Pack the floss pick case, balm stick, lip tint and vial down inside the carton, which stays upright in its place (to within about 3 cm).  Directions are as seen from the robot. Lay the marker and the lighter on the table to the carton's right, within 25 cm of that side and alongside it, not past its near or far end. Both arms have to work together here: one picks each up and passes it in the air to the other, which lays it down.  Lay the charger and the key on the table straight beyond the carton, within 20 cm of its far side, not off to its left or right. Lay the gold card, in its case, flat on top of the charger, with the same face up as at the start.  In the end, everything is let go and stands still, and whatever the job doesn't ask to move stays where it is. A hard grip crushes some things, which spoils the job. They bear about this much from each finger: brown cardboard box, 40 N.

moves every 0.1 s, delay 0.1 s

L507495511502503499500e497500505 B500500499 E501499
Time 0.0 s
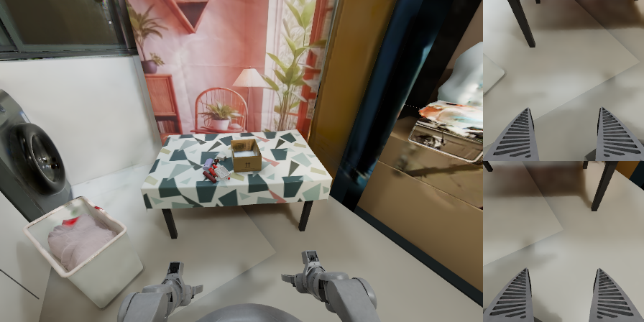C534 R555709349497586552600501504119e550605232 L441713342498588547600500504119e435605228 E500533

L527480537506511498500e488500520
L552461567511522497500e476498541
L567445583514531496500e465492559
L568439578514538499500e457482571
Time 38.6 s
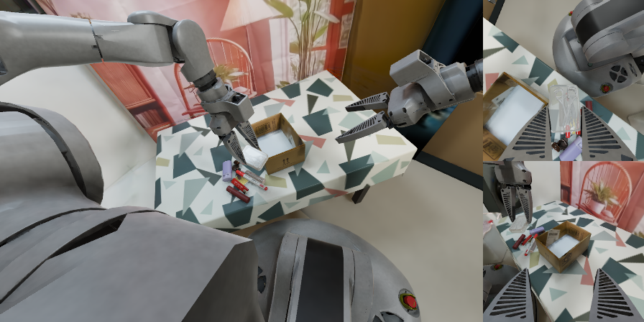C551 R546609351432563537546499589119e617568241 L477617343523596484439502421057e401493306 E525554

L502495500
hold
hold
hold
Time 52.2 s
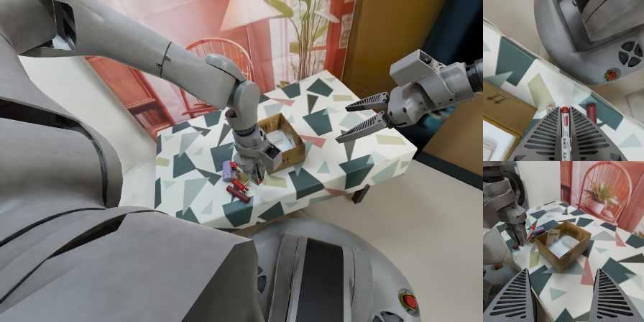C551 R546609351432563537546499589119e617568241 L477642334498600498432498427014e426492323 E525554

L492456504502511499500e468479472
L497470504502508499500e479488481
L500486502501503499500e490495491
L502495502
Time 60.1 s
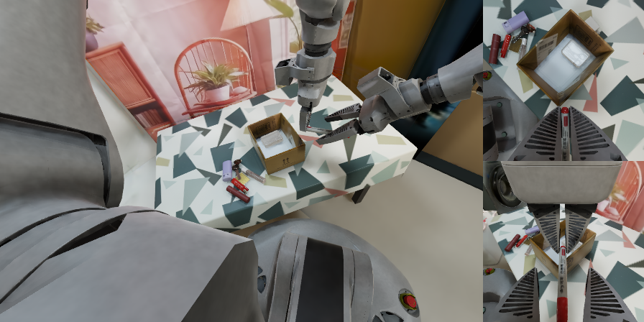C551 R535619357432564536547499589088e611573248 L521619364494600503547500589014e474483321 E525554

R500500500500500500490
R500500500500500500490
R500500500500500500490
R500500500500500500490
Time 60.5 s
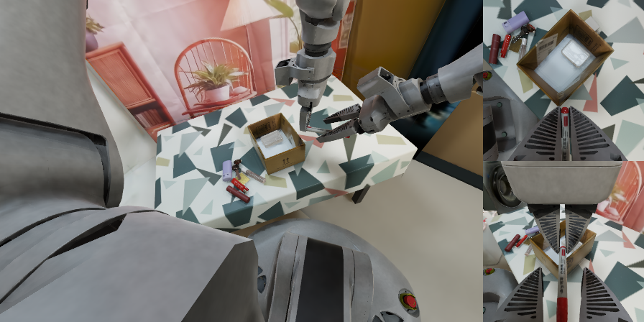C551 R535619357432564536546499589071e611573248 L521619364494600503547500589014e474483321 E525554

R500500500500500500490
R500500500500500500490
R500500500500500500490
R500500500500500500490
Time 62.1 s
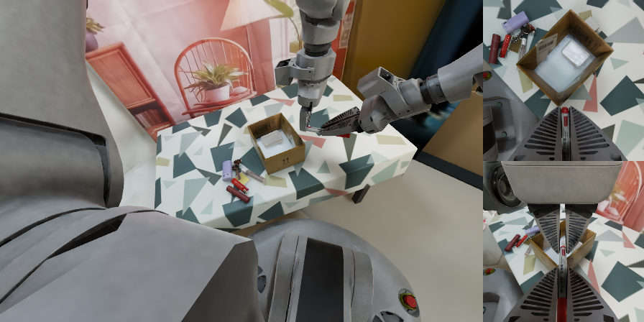C551 R535619357432564536547499589015e611573248 L521619364494600503547500589014e474483321 E525554

R500500500500500500495 L500500500500500500514
R500500500500500500505 L500500500500500500514
L500494500500500500510
L501488499
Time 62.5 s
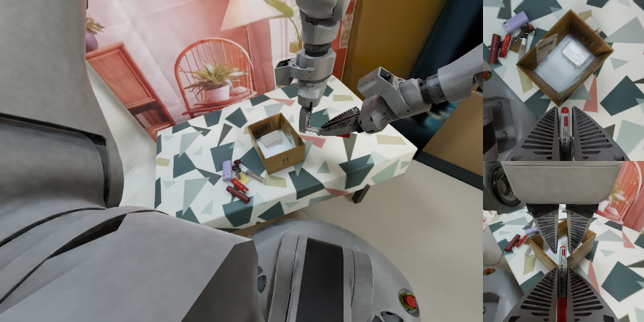C551 R535619357432564536547499589014e611573248 L521619364494600503547500589025e474482321 E525554

L501483499
L500482499e503487490
L500484499e505487489
L503490499
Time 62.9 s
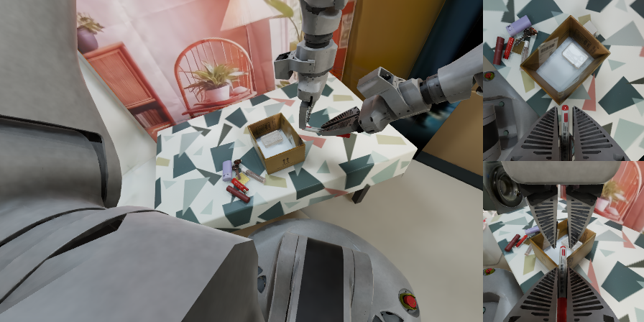C551 R535619357432564536547499588014e611573248 L521614364494600503546500589026e474479319 E525554

L502495499
L500498498
L500499498
L500499498
L500499498
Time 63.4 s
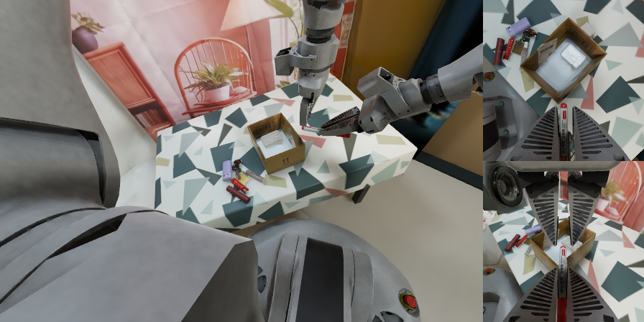C551 R535619357432564536547499588014e611573248 L522612364494600504547499588026e475478317 E525554

hold
hold
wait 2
L489502506e494501503
L460510520500501501500e477502510
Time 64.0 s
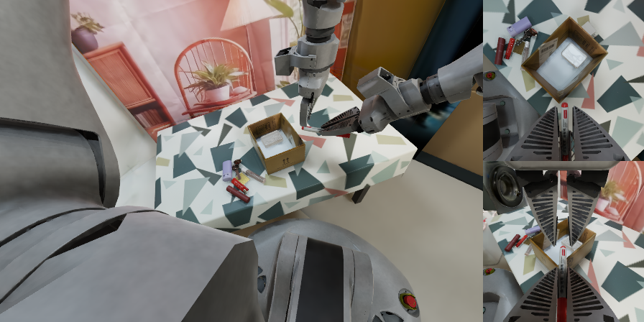C551 R535619357432564536547499589014e611573248 L521612364494600503547500589026e473478318 E525554

L425520529499503503500e457504516
L403529520496504503500e442508517
L401535501493504501500e437510514
L417533483492504500500e443511509
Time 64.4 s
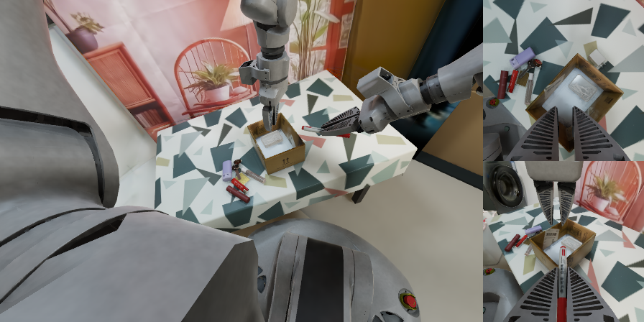C551 R535619357432564536547499589014e611573248 L489622372489599501550505586026e459480323 E525554

L450523481494503499500e461508504
L482509490497502498500e482504501
L498502498
hold
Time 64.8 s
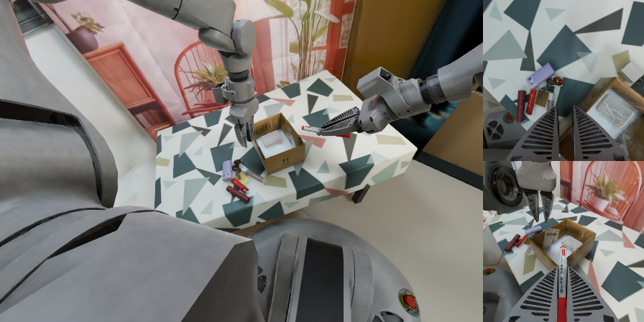C551 R535619357432564536547499589014e611573248 L472629366490599493553511584026e445483324 E525554

hold
hold
hold
hold
hold
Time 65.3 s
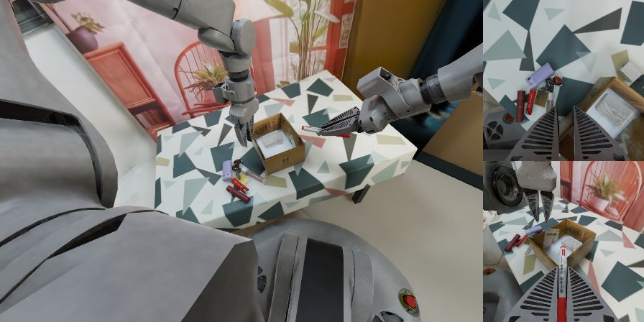C551 R535619357432564536547499589014e611573248 L472629367490599494553510584026e444483324 E525554

hold
R499502503500502501500e499501498
R498507510501507502500e497505496
R497515517501512502500e495509493
R498522517500514502500e493511493
R499523512499513502500e494510493
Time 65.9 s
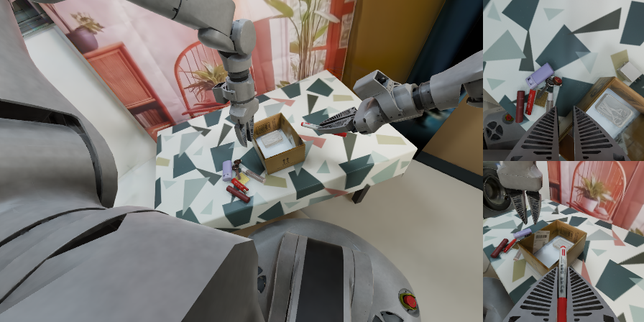C551 R535622363436562546557498582014e610575246 L472629367490599494554510584026e444483324 E525554

R500517506499509501500e495508494
R499509500499504500500e497504497
R498503498
hold
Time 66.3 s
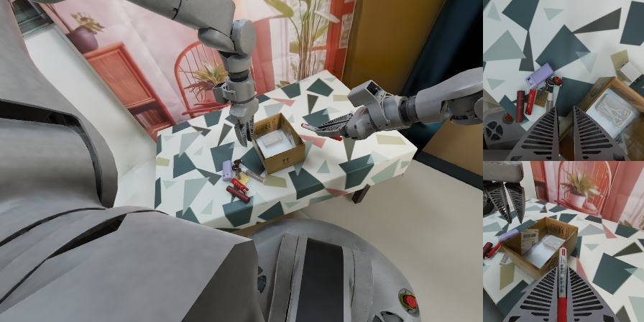C551 R535627366441562552565499576014e608578245 L472629367490599494554510584026e444483324 E525554

hold
hold
R499505505500502501500e497502502
R496518520500506501500e487509508
R490536534499511501500e475516515
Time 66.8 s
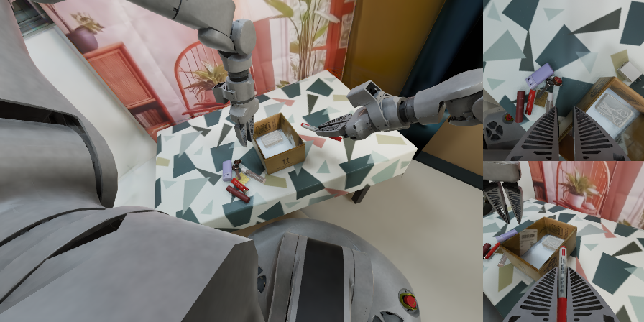C551 R535629368442562553567500574014e607579245 L472629367490599494554510584026e444483324 E525554

R485548539499514500500e466519519
R482551536499514499500e463518518
R481544527499512499500e466515515
R485528516499508499500e477509510
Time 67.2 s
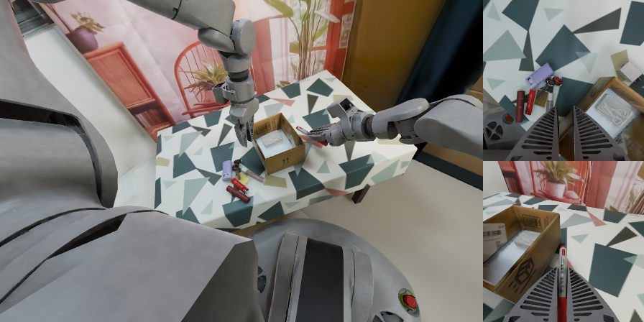C551 R531648381454563562580499560014e596585251 L472629367490599494554510584026e444483324 E525554

R491511506500503500500e490504504
R497501502
hold
hold
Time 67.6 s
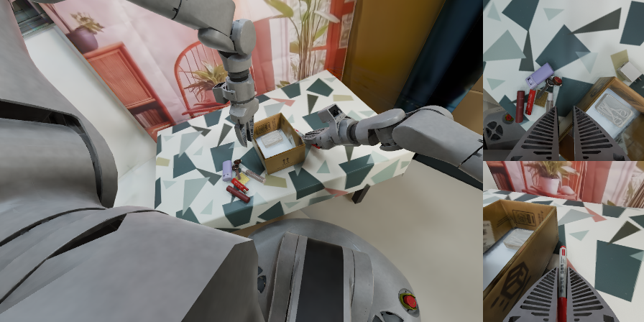C551 R528653384457564564583499556014e590587253 L472629367490599494554510584026e444483324 E525554

hold
R500505500
R500510500
R500508500
R500505500
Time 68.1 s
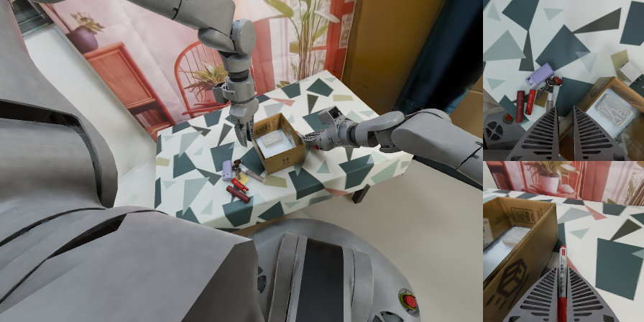C551 R528655384457564564583500556014e590587253 L472629367490599494554510584026e444483324 E525554

R499505500
R499504500500500499514
R500501500500500499508
hold
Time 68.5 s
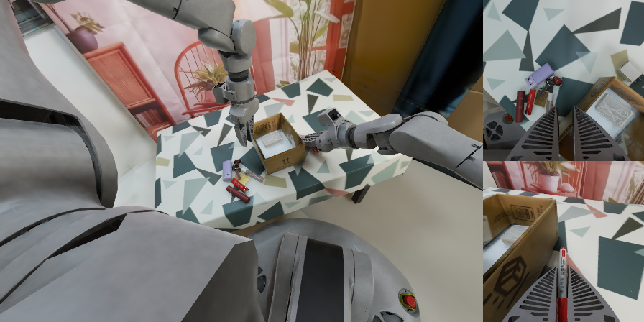C551 R527656384457564564583500556020e589587253 L472629367490599494554510584026e444483324 E525554

hold
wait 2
R502494499
R503489498
R504485498
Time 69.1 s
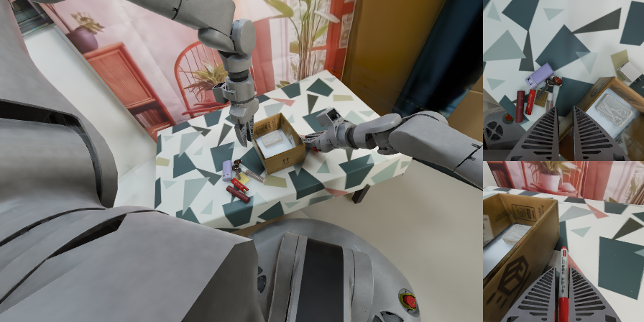C551 R527656383457564564583499556023e590587253 L472629367490599494554510584026e444483324 E525554

R504487498
R507489501500500501520
R511489504500500501520
R510490505500500500512
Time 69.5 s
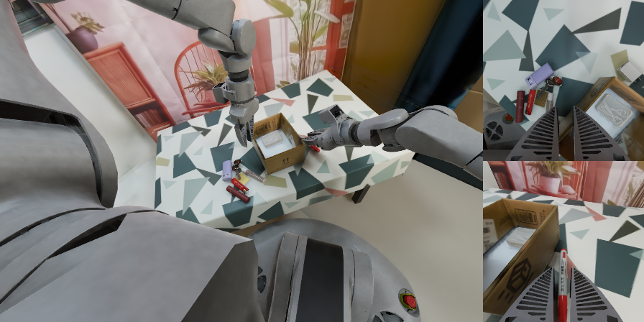C551 R529652382457564564582499557034e592587252 L472629367490599494554510584026e444483324 E525554

R506493503
R502496502
R501496501
R501496502
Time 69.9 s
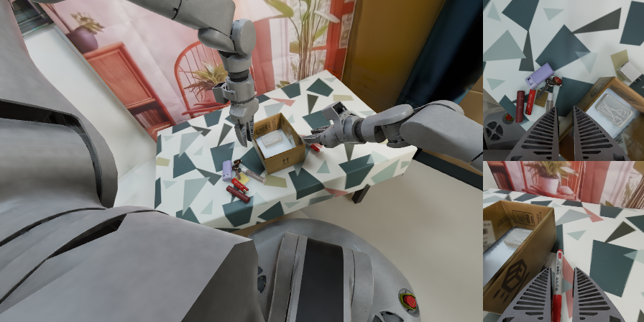C551 R531651383458565564582499557040e593586253 L472629367490599494554510584026e444483324 E525554

R501497502
R501498501
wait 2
R500496500501499501500e502500498
R503487497501497502500e507497497
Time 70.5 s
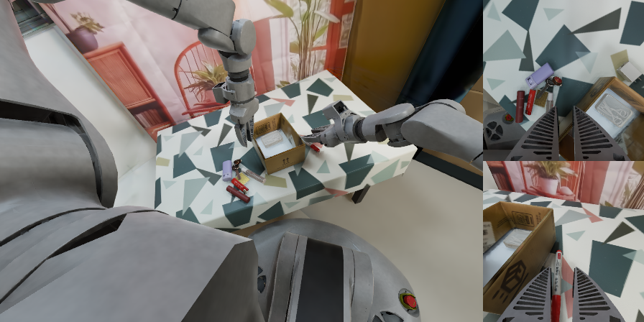C551 R531650383457564563582499557040e594585253 L472629367490599494554510584026e444483324 E525554

R507476493502494502500e515493495
R511468488502491501500e521488493
R515460483502488501500e526484492
R518454477502486500500e529481490
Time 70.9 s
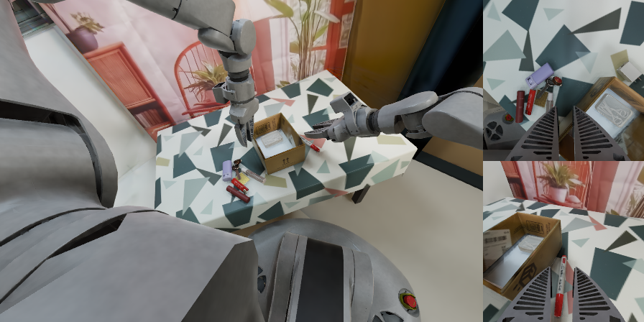C551 R532639379448561559576502565040e600582251 L472629367490599494554510584026e444483324 E525554

R521453470502485499500e530479487
R521455463502485498500e529478485
R520459459501486497500e527477484
R518465459500486496500e524478486
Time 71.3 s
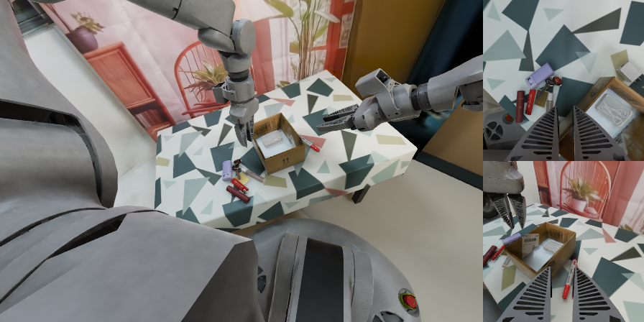C551 R538620366436560547560501580040e610574247 L472629367490599494554510584026e444483324 E525554

R517472463499488495500e519480488
R515479471500491496500e514484490
R511488481500495497500e509490492
R506497493e504496496
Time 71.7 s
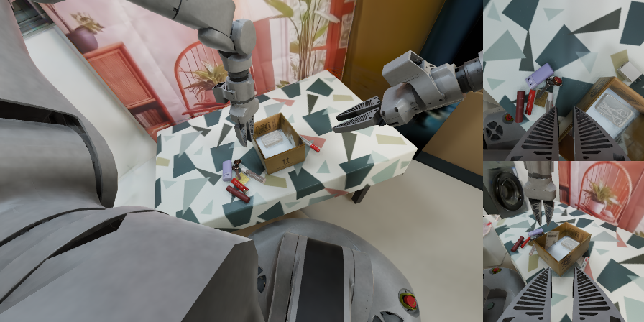C551 R544609352431563536547500588040e617567243 L472629367490599494554510584026e444483324 E525554

R503500499
R502502501
R502502500
R501502500
R501502500
hold
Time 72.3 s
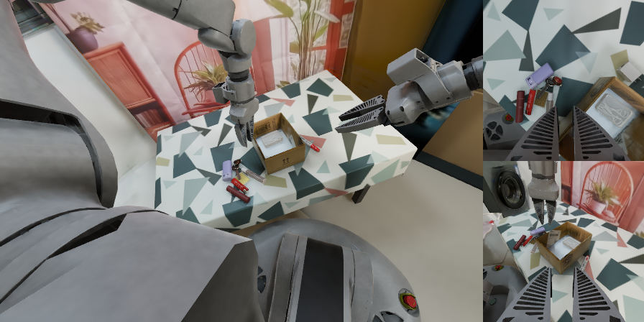C551 R545609351432563536546499589040e618566242 L472629367490599494554510584026e444483324 E525554

L495521485498501500500e497511505
L488557455494503500500e489531514
L484566442492503499500e486538515
L489540460494501500500e491523509
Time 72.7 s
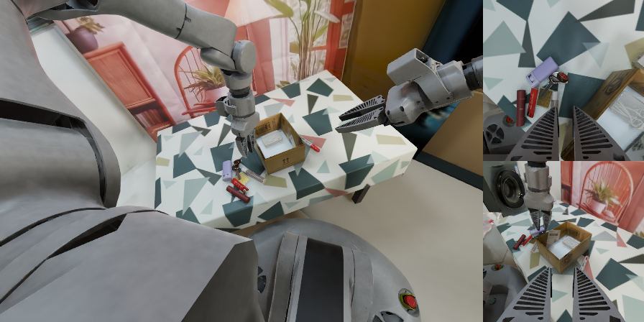C551 R545609351432564536546499589040e618566242 L470642358491599491557513581026e442488326 E525554

L494512487
L498502499
L497501500
L498501500
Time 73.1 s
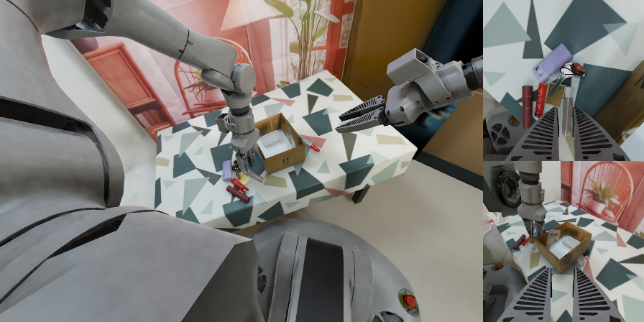C551 R545609351432564536546499589040e618566242 L469648351491599487557515581026e440493328 E525554

L498500500
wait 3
L502504499503501497508
L504508497507503494508
L505510496508503493505
L506509496508503493500
L504505498505502495500e477507496
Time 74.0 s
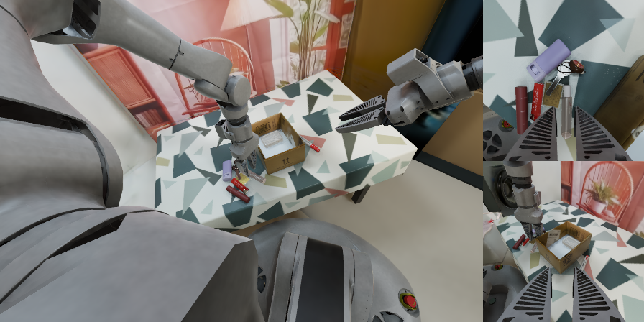C551 R545609351432564536546499589040e618566242 L470652350497600496561504579033e435493327 E525554

L502504498e482511499
L500508498
L499510496
L500508499
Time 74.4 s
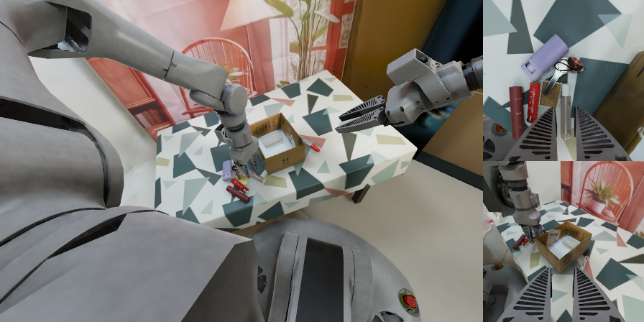C551 R545609351432564536546499589040e618566242 L470654349500600499562500579033e430496327 E525554

L501507501
L501504502500500500495e495508501
L501501502500500500495e494506500
L498502499500499500490
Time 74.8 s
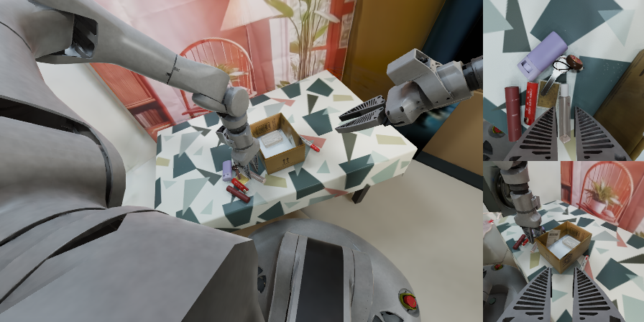C551 R545609351432564536546499589040e618566242 L471656350501600499562500578030e430498327 E525554

L498501499500499500490
L500501499500500500490
L501500499500500500491
L500500499500500500491
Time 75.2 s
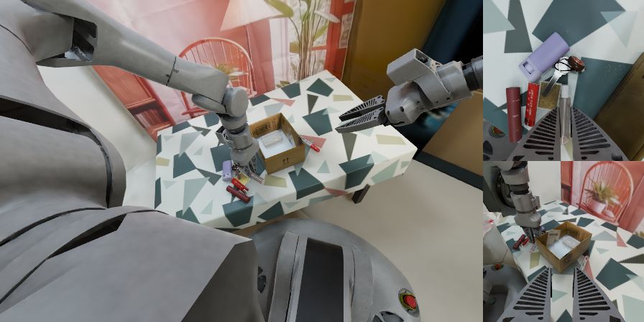C551 R545609351432564536546499589040e618566242 L470656350500600499561500579018e429499327 E525554

L500500499500500500492
L500500499500500500495
L500500500500500500495
L500494500500500500505
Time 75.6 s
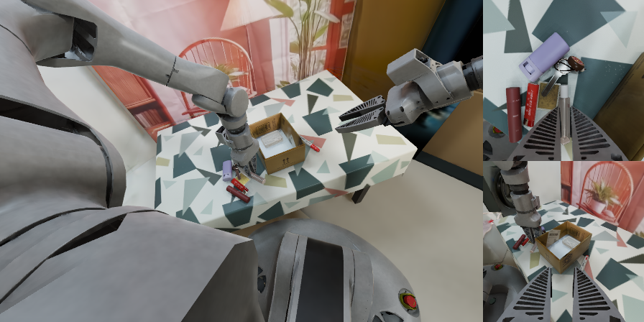C551 R545609351432564536546499589040e618566242 L470656350500600499561500579017e429499327 E525554

L500488499
L500484500
L500483501
L500488501
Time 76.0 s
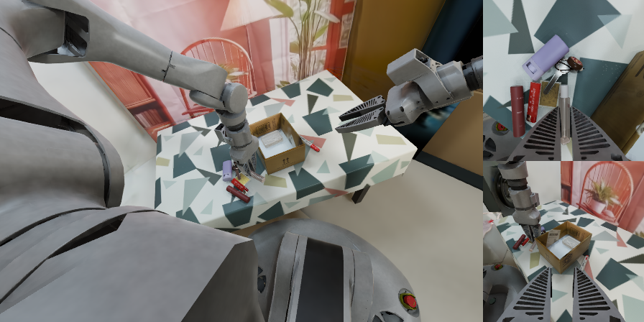C551 R545609351432564536546499589040e618566242 L470652350500600499562500579017e428497326 E525554

L500494500e492501497
L499498499e493504498
hold
hold
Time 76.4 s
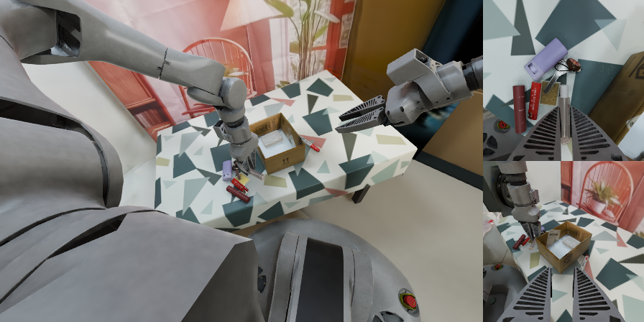C551 R545609351432564536546499589040e618566242 L471650350500600500561500579017e426496325 E525554

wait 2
L500493501500498500500e498495497
L499475503501495500500e495482491
L498454503502491501500e491468483
L499442503502489501500e489461476
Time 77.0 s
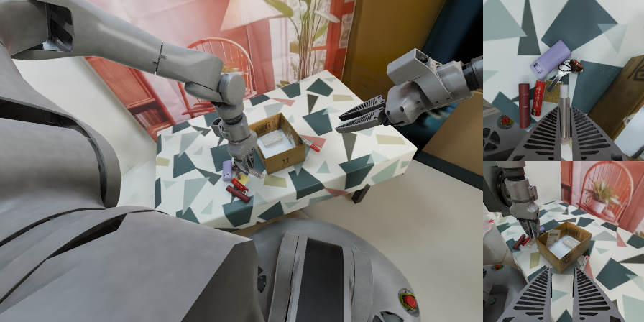C551 R545609351432564536546499589040e618566242 L470644349500600499558501582017e425492323 E525554

L498445501502490500500e488464475
L498461500502493500500e491475480
L500480501501497499500e495488490
L501494501
